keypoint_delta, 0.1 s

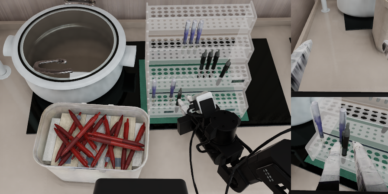R 115 722 424, -37 25 89, 92 0 39, 21. L -336 701 133, -2 10 99, 100 6 1, 101. Camera 854, 1 86 52, 100 -2 0

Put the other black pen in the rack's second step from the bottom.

R497511514496497499505497502
